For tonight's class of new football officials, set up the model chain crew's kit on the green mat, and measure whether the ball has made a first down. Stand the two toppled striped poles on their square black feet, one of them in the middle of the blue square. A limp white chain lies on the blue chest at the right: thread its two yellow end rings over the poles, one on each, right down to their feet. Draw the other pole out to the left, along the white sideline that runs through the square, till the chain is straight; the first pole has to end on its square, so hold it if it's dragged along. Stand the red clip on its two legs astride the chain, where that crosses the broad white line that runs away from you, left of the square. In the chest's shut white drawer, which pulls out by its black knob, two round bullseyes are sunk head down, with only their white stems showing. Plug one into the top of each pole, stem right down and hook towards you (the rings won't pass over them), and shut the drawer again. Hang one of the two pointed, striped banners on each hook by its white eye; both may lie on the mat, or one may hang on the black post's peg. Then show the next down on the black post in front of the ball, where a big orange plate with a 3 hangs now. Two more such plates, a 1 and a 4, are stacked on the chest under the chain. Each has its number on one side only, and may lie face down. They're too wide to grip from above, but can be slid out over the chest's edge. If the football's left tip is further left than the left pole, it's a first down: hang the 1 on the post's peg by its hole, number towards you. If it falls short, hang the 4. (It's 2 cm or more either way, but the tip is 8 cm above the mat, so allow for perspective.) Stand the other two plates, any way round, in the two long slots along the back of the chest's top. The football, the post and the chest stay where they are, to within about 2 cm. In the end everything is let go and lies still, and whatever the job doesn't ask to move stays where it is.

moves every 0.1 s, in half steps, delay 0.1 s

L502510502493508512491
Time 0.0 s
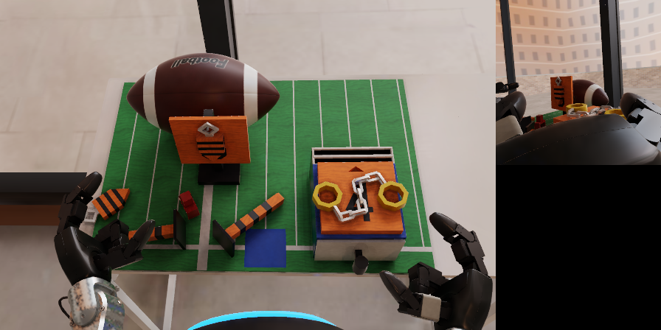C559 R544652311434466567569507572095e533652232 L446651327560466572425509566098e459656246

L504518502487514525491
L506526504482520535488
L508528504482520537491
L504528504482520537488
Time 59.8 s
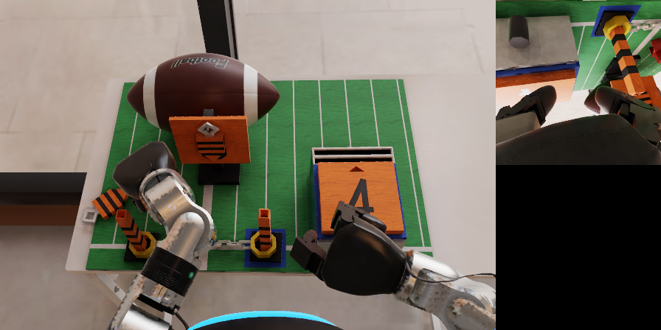C559 R518659315478565572403481487041e573628261 L461671340523597506458504591037e459645279

R545522478534494500500
R541530480532492497500
R539540478530490497500
R541548474524492495500
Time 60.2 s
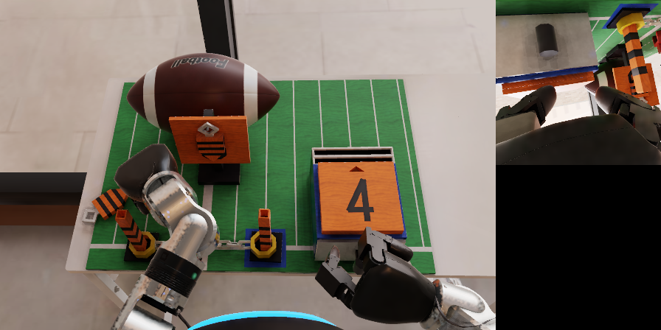C559 R525662311472546584404482479041e573631255 L461672340522597507457504590037e460645279

R533548477520494493500
R523546481518492493500
R517548483514494493500
R513536485508496492500e493506514
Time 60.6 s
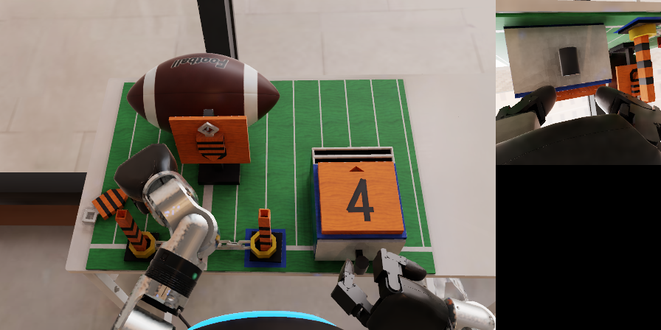C559 R529668309470533589405486473041e570636254 L461672340521597507457503590037e460645279

R506526492502496494500e497500522
R502524496498498496500
R502528496496500498500
R500526498
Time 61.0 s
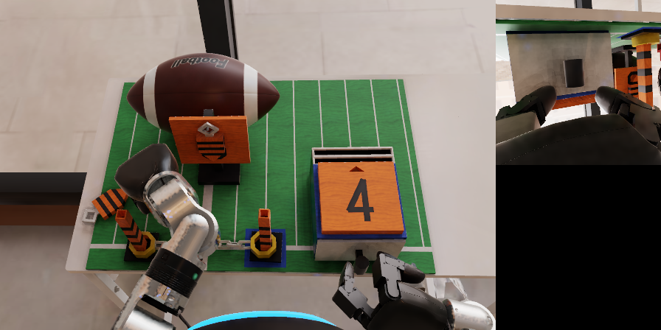C559 R530671310468529590405490469041e569637257 L461672340521598507457503590037e460645279

R504520496
R502518498e499498516
R500516500e499496520
R502516498
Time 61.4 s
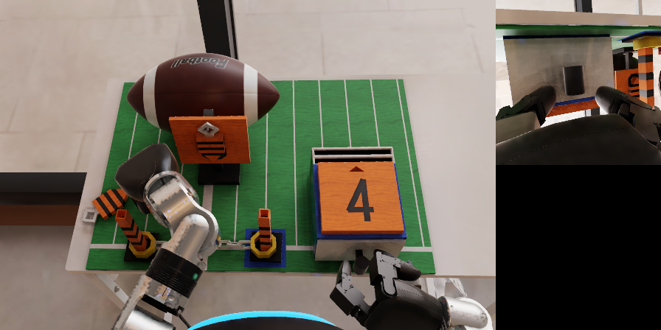C559 R529672312467528590405491469041e567639259 L461672340521598507457503590037e460645279

R506520490494500496500
R506516490
R504512490
R502510490
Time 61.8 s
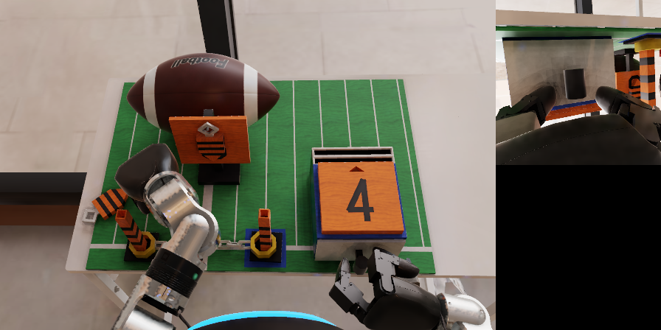C559 R529673313468529590405491469041e567638261 L461672340521598507457503590037e460645279

R502510490
R502508492
R502506494
R502504496
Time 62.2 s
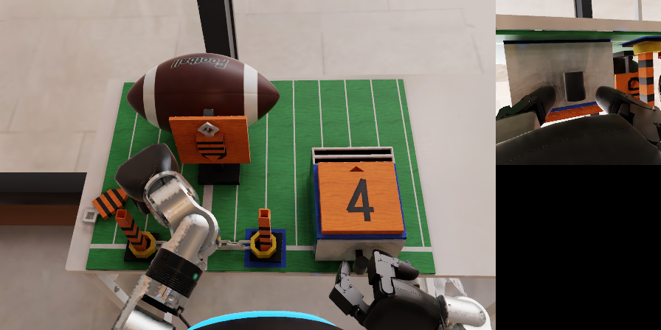C559 R529674312468530590405491469041e567639261 L461672340521598507457503590037e460645279

R502504496
hold
hold
hold
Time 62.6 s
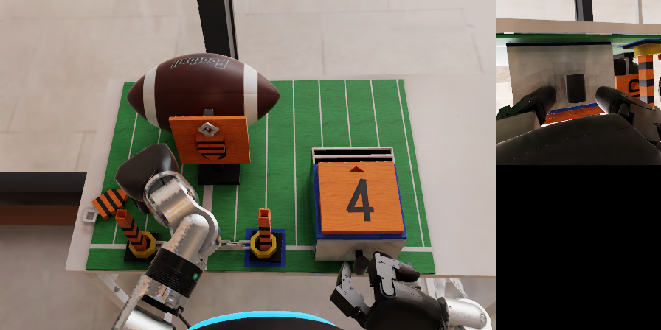C559 R529675311468531590405492469041e567638261 L461672340521598507457503590037e460645279

hold
L502514500
L504526502
L504532500
L498526498
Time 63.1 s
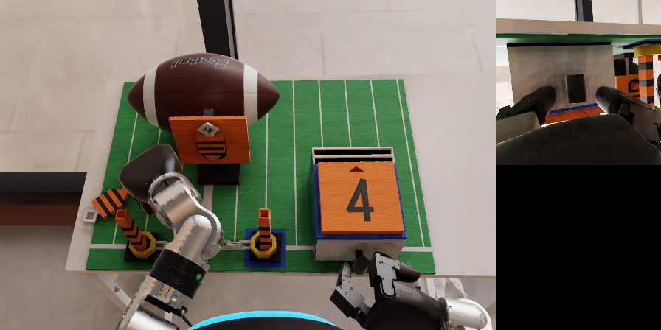C559 R529675311468531590405492469041e567639261 L462674341520598508458501591037e461645279

L498522498
L500522498
L502524496
L500522496
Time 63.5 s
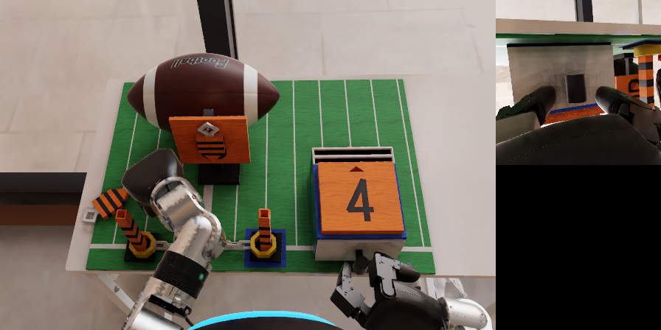C559 R529675311468531590405492469041e567639261 L462677341520598508458501591038e463645279

L500522496
L502522496
L502516496
L500510496
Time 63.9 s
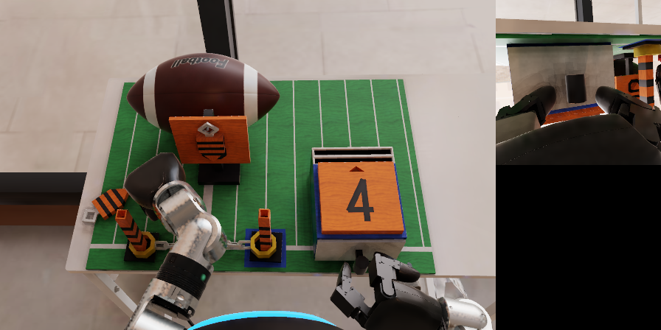C559 R529675311468531590405492469041e567639261 L462679341520598508458501591038e463646278

L498506496
L500506496
L500506496
L500504498
L500504498
hold
